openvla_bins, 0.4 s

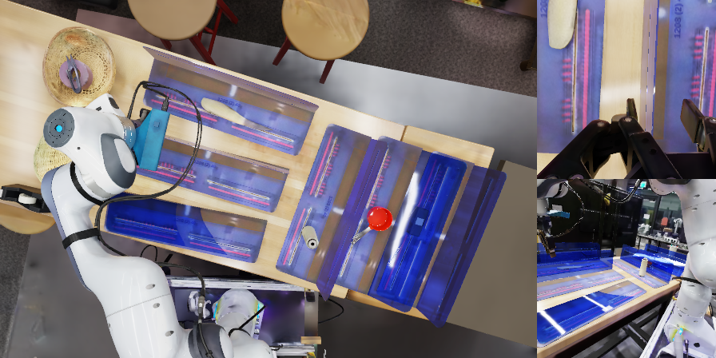R -297 -109 959, 19 -6 98, -28 95 11, 46. Camera 1101, 0 16 -99

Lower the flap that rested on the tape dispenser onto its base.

128 128 128 128 128 128 133
